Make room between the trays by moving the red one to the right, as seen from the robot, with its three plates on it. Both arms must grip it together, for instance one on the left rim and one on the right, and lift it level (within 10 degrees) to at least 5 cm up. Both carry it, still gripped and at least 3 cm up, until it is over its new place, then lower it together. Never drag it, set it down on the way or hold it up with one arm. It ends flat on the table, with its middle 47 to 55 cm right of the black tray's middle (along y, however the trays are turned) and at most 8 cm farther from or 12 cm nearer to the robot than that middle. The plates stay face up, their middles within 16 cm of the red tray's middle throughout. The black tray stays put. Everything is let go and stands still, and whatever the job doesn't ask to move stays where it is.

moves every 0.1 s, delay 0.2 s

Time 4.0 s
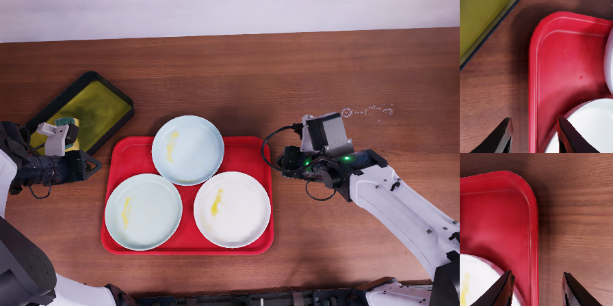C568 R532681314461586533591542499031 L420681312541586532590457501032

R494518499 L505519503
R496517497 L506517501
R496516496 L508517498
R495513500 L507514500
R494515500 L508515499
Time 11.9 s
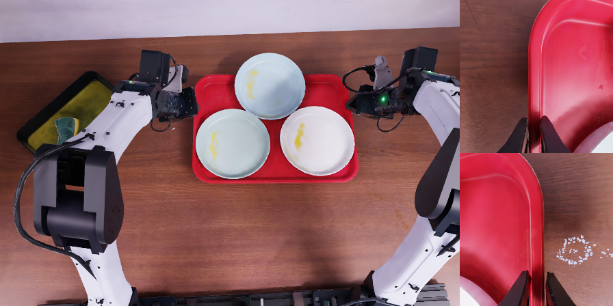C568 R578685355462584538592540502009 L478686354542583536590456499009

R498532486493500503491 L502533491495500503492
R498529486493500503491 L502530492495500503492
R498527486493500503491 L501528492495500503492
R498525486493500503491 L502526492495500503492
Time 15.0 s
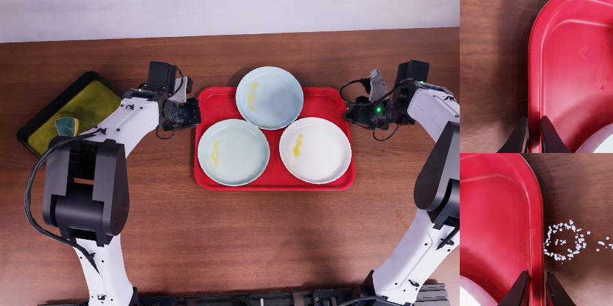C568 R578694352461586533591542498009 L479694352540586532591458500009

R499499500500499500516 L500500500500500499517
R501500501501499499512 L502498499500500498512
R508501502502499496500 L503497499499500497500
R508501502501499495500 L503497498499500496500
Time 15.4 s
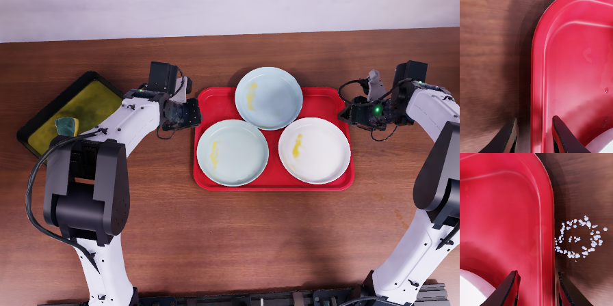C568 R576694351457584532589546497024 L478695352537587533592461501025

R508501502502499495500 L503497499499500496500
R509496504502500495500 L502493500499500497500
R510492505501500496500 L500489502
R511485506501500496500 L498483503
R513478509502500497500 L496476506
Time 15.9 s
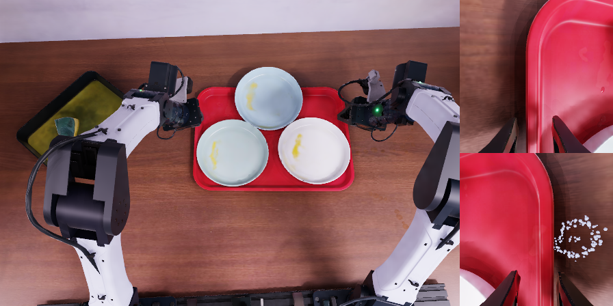C568 R576694350458585531589545498024 L479695351538587531591459501025

R519466514504500496507 L491467506502500498507
R522457514505500497507 L485457507503500498507
R528452514507501497517 L479449507504500499517
R531453510507501498514 L475442508507500499514
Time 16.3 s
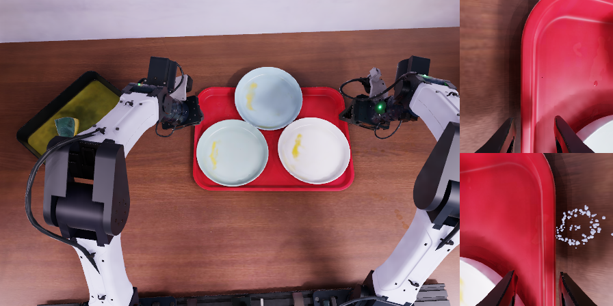C568 R577688350458587527590544497030 L478692350539588527591459503031

R524465509506501498507 L483450509509501499506
R516478509506500498500 L490462508509502499500
R509487507504499498500 L496475504506502499500
R507490505503500499500 L497480502504502499500
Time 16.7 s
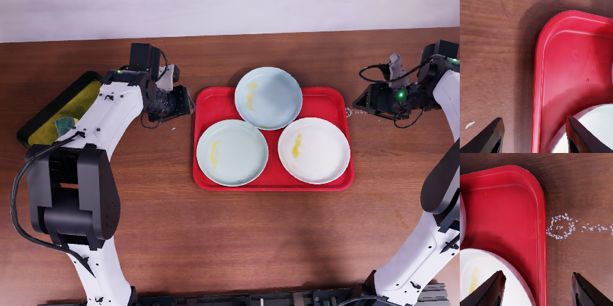C568 R583679351459586531590544498044 L473682352539587529591458503045

R508490506503500499500 L497480502504501500500
R508491507503501498500 L496480503505501500500
R507493505 L496481504505501500500
R505497502 L497485503504500500500
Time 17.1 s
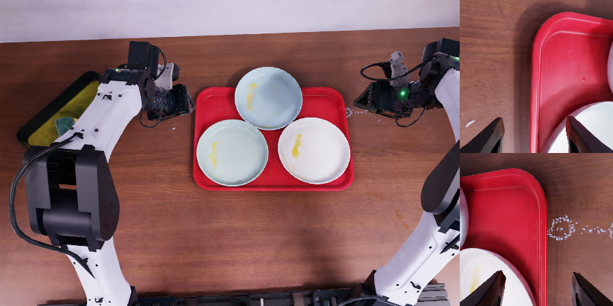C568 R584677352459586532590543499044 L473681352539587529591458502045

R504498501 L499492502
R503498501
R502499501 L500502499
L500502499
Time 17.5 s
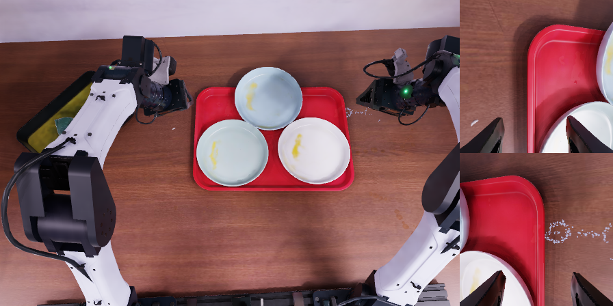C568 R585677353460585533590543499044 L472677353540586533591458500045

L500502499
L500502499
L500502499
L500502499
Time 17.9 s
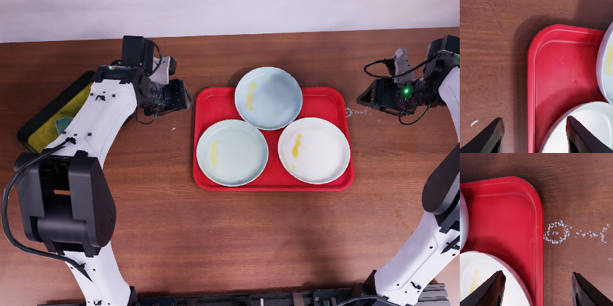C568 R585677353460586533591542499044 L472677353540586533591458500045

L500502499
L500502499
L500502499
L500502499
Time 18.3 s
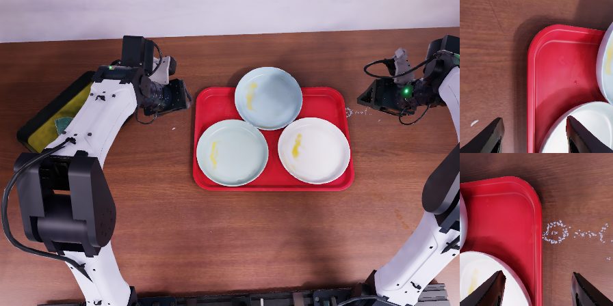C568 R585677353460586532591542499044 L472677353540586533591458500045

L500502499
L500502499
L500502499
L500502499
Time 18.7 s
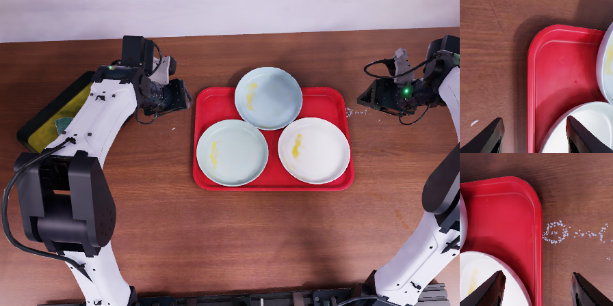C568 R585677353460586533591542499044 L472677353540586533591458500045

L500502499
L500502499
hold
hold
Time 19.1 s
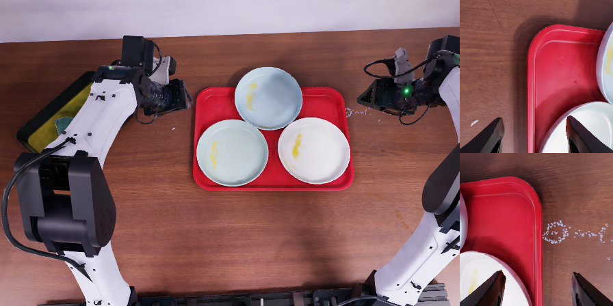C568 R585677353461586533591542499044 L472677353540586533591458500045

done
